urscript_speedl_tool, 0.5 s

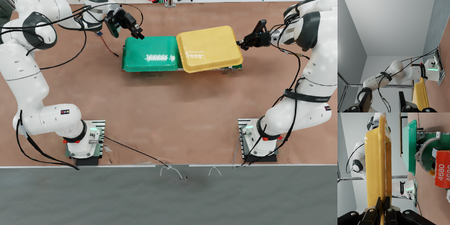R 380 837 638, -99 -1 -17, 0 100 -3, 8. L -146 735 621, 69 -10 -72, 7 100 -7, 44. Camera 1068, -1 96 27, 100 1 0

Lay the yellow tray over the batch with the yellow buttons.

speedl(in_tool([0.013, 0.088, -0.092, 0.01, 0.28, -0.01]), a=5) # right
rq_move(255) # right
speedl(in_tool([0.000, 0.000, 0.000, 0.00, 0.00, 0.00]), a=5) # left
rq_move(128) # left
